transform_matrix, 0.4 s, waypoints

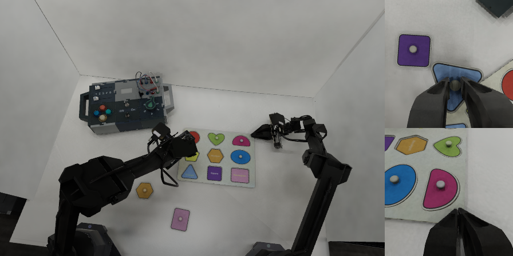R 500 -272 16, -7 85 -52, 100 8 -1, 0. L 371 68 86, 27 37 -89, 81 -58 1, 12. Camera 61 -32 934, 44 3 -90, 9 -100 1
right matrix: -0.036 0.997 -0.074 0.500 0.515 0.082 0.853 -0.272 0.856 -0.007 -0.516 0.016; gripper: 0.000
left matrix: 0.511 0.815 0.274 0.371 0.728 -0.580 0.366 0.068 0.457 0.012 -0.889 0.086; gripper: 0.012

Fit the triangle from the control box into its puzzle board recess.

right matrix: -0.032 0.997 -0.075 0.500 0.523 0.080 0.849 -0.272 0.852 -0.012 -0.523 0.016
left matrix: 0.286 0.948 0.139 0.320 0.831 -0.318 0.457 0.000 0.477 -0.015 -0.879 0.043; gripper: 0.000
